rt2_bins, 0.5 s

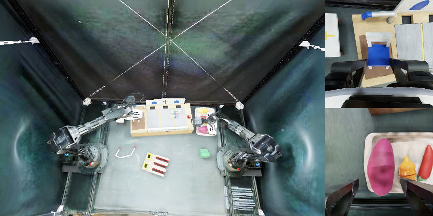R 210 -315 82, 0 -1 -100, 100 -2 0, 64. L 241 185 160, 27 -20 -94, -3 -98 20, 42. Camera -198 29 1249, 43 -2 -90, 2 -100 3

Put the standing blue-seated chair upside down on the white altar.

0 128 128 128 128 128 128 1 129 123 127 122 194 163 255
